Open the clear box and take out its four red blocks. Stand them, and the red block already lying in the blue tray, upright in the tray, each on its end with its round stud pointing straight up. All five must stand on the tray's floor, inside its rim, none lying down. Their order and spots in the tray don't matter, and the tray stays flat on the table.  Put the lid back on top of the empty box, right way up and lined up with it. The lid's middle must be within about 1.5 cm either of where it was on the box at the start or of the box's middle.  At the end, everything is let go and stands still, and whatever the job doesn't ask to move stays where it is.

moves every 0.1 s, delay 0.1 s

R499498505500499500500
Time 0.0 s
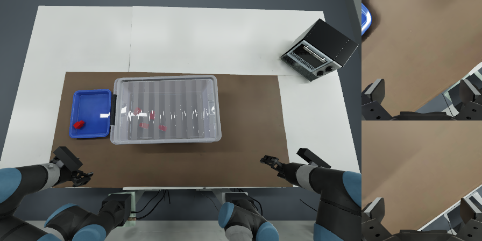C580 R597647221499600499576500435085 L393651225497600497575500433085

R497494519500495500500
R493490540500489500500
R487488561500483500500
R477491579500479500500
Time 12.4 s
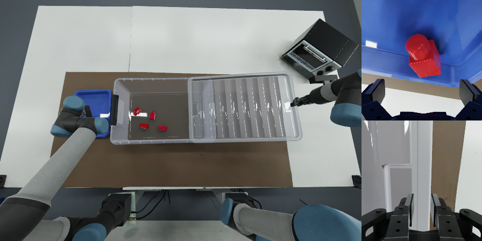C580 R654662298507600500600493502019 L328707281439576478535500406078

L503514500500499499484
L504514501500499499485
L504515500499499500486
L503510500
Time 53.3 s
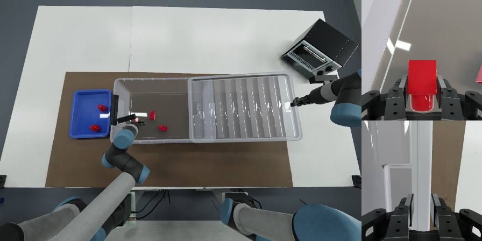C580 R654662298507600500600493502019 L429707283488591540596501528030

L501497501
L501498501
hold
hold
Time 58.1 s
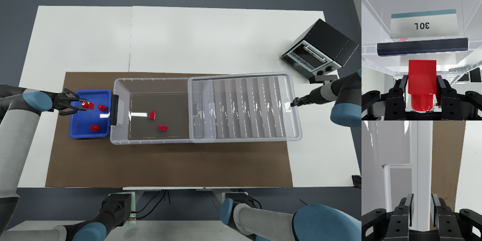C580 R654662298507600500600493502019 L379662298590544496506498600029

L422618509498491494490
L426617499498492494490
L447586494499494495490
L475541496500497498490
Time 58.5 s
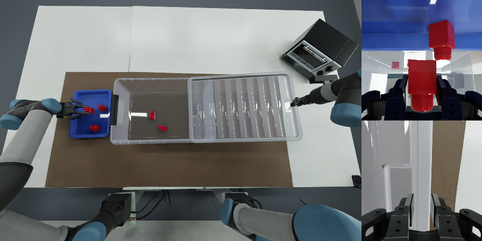C580 R654662298507600500600493502019 L354700301593538503496501600029

L493510499
hold
hold
hold
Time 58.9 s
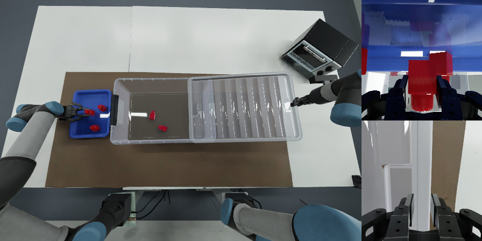C580 R654662298507600500600493502019 L350707300593537505494501600029

L498504500500500503490
L496509501500500507490
L497510500500500506490
L499507500500501503490
L501504500
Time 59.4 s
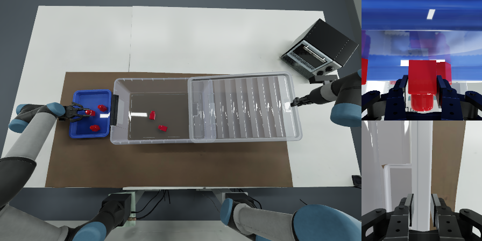C580 R654662298507600500600493502019 L349710300591542505494500600029

L501505501
L501503500500500500526
L501502500500500500526
L501501500500500500526
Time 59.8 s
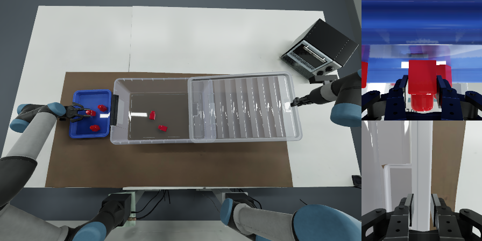C580 R654662298507600500600493502019 L348711300590542505495500600033

L501501500500500500519
L501501500500500500507
hold
hold
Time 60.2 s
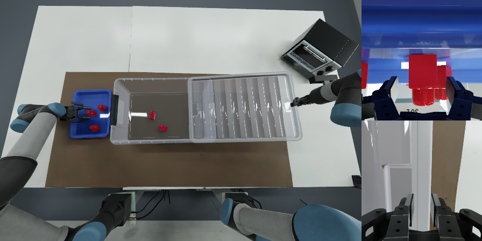C580 R654662298507600500600493502019 L349711300590542505495500600055

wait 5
L500494500
L500488500
L500483500
L500481501
L500479501
L499478502
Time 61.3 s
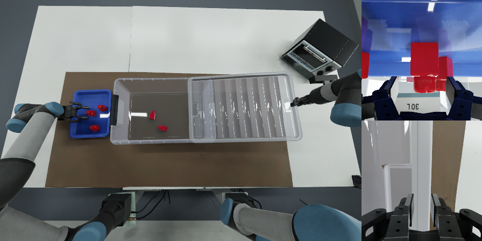C580 R654662298507600500600493502019 L349707300591542504495501600055

L499480502
L499486502
L499492501
L499495501
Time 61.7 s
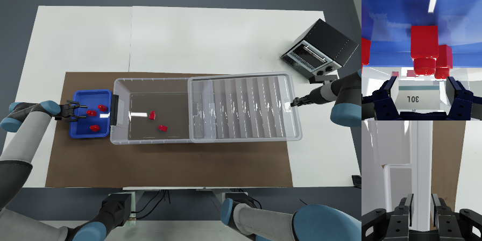C580 R654662298507600500600493502019 L349703300591542504495501600055

L499495501
L499496501
L499498501
hold
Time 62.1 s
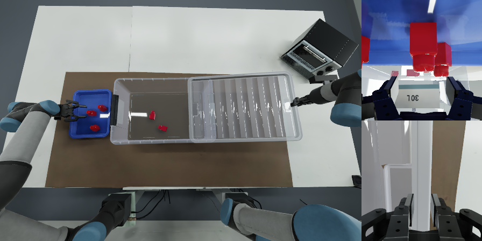C580 R654662298507600500600493502019 L349702300591542505495500600055

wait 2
L509494502501502503500
L534478507502508510500
L567457512505516519500
L595439515509520527500
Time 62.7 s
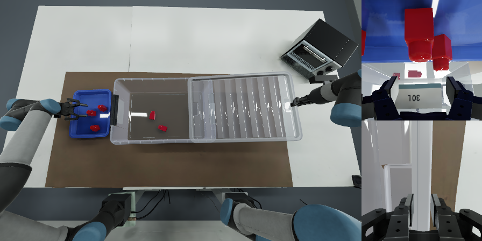C580 R654662298507600500600493502019 L356697302587549500501498600055

L608427513514520532500
L610420509519515532500
L601421504521510527500
L582432500519506519500
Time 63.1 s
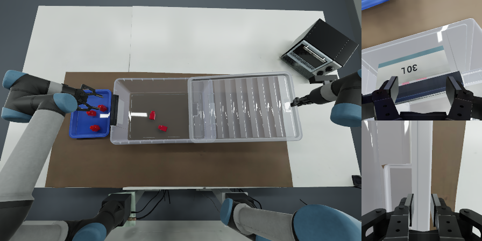C580 R654662298507600500600493502019 L393670306562579496526484595055

L553455498513503511500
L524480498506501505500
L506497498
L500503499
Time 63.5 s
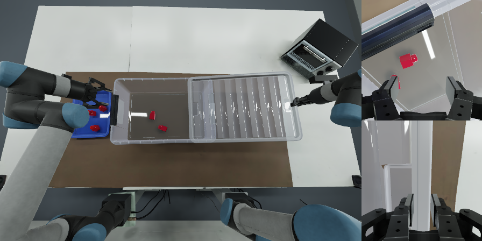C580 R654662298507600500600493502019 L411654305550586507533473591055

L500503499
L501503499
L501503499
L500502500
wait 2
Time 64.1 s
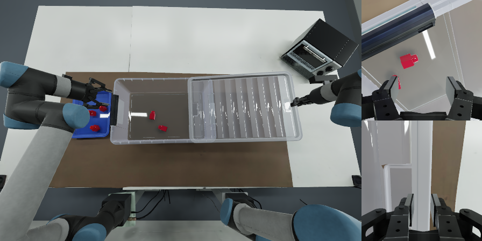C580 R654662298507600500600493502019 L411654305550586507533474591055

L515513499498500500500
L554544492493500500500
L601583476488500500500
L580567478490500500500
L589577461489500501500
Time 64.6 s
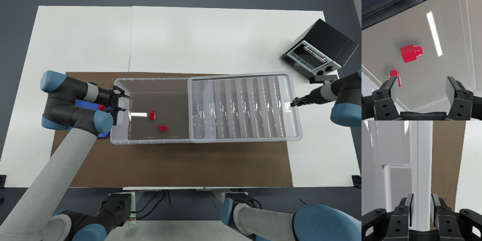C580 R654662298507600500600493502019 L433672300550586499533482593055

L595583443487500502500
L582573448488500502500
L560556450491500502500
L538538463494500502500
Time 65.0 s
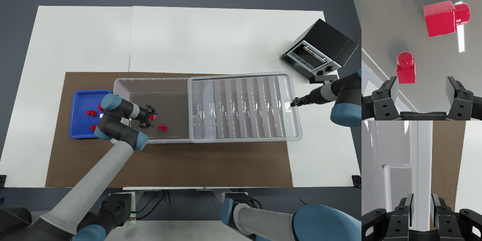C580 R654662298507600500600493502019 L462697283549587488533495594055

L532532468495501502500
L508509492
L500503500
L500503500
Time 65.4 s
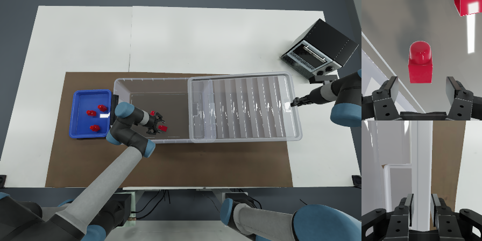C580 R654662298507600500600493502019 L470705275547587483534500594055

L500502500
hold
hold
L500506500
L500512499500499500500
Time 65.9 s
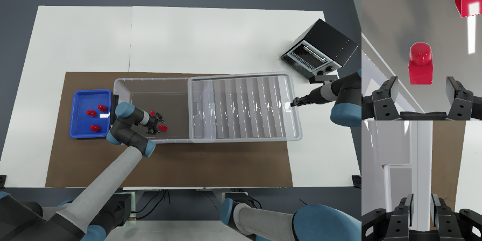C580 R654662298507600500600493502019 L470705275547587483534500594055

L500516499
L500516499499498500500
L500514499
L500510498
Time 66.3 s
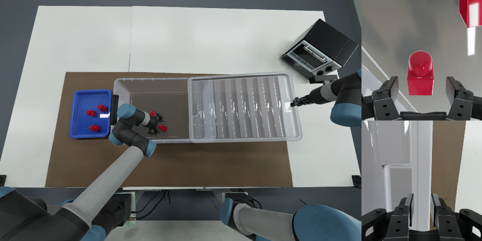C580 R654662298507600500600493502019 L470710275547587484532500595055

L499508498
L499508499
L499508499
L500506499
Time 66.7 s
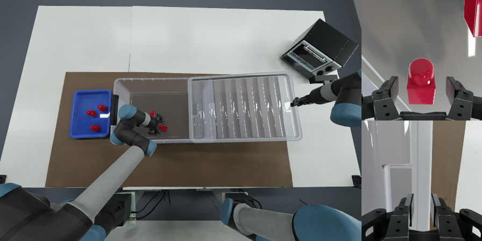C580 R654662298507600500600493502019 L470713274547587484532501595055

L500503499
L499502499
L499501499500500500460
L499501499500500500460
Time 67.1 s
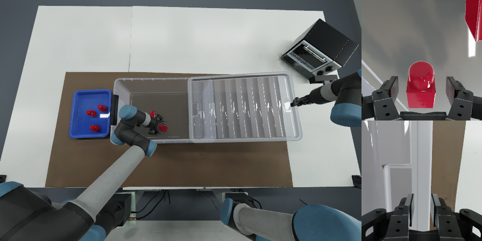C580 R654662298507600500600493502019 L470714274547587483532501595055

L500500500500500500460
L500500500500500500461
L500500500500500500471
L500500500500500500471
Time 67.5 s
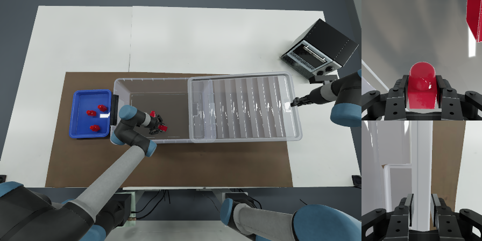C580 R654662298507600500600493502019 L470714274547587484532501595029

L500500500500500500471
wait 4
L500494500
L500488500
L500483500
L501481501
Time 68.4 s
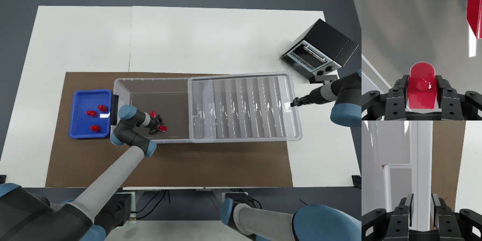C580 R654662298507600500600493502019 L470713274547587483532501595030

L501480501
L501485502
L501491502
L501495502
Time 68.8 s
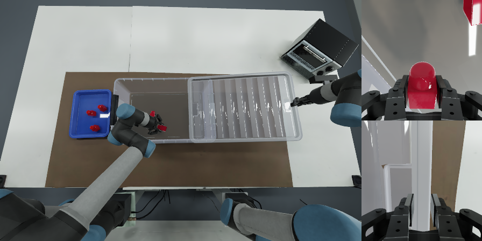C580 R654662298507600500600493502019 L470708274547587483532501595030

L501495502
L501495502
L501497501
hold
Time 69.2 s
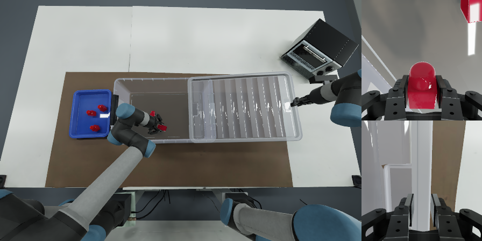C580 R654662298507600500600493502019 L470707274547587483532501595030

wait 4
L493495509501498502490
L474480531502491507490
L445457558505482514490
L414433577507474520490
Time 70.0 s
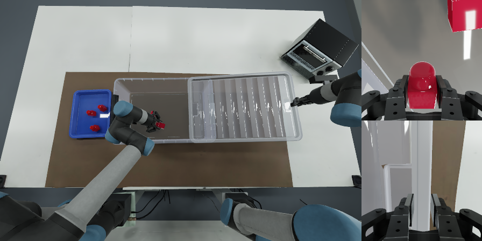C580 R654662298507600500600493502019 L465703281543589488526501597030

L389413578508470523490
L422439549505480515490
L416434537505479514490
L409428528505478515490
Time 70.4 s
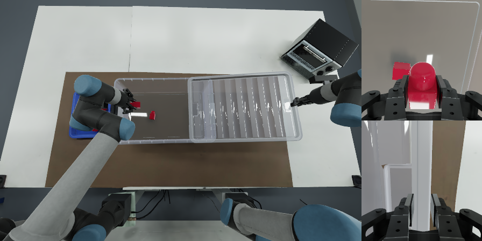C580 R654662298507600500600493502019 L433678304522597506496495600030

L420436523505481513490
L437449511504486511490
L458467505503490507490
L465472504502492505490
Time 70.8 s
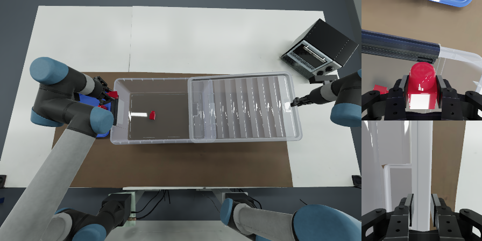C580 R654662298507600500600493502019 L407657312505599515476487596030

L491494500
L499500500
hold
hold
